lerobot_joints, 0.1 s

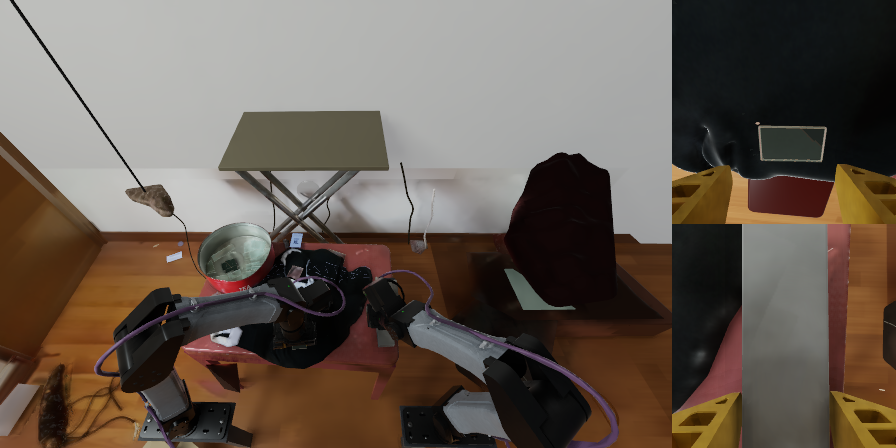R joints 35 78 35 -21 16 29, 260 -179 42, 51 3 -86, 5 -100 -1, 43. L joints -55 103 69 -58 0 -62, 175 59 44, -2 3 -100, 12 -99 -3, 54. Camera -91 -66 830, 66 3 -75, 2 -100 -2
{"right_j1.pos": 35.4, "right_j2.pos": 77.8, "right_j3.pos": 35.3, "right_j4.pos": -21.2, "right_j5.pos": 15.6, "right_j6.pos": 29.2, "right_grip.pos": 47, "left_j1.pos": -54.8, "left_j2.pos": 103.4, "left_j3.pos": 68.9, "left_j4.pos": -57.9, "left_j5.pos": 0.2, "left_j6.pos": -61.8, "left_grip.pos": 58}

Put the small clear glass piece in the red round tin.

{"right_j1.pos": 35.5, "right_j2.pos": 81.6, "right_j3.pos": 31.7, "right_j4.pos": -15.4, "right_j5.pos": 15.6, "right_j6.pos": 29.3, "right_grip.pos": 32, "left_j1.pos": -54.7, "left_j2.pos": 104.7, "left_j3.pos": 65.3, "left_j4.pos": -51.2, "left_j5.pos": 0.0, "left_j6.pos": -60.7, "left_grip.pos": 57}
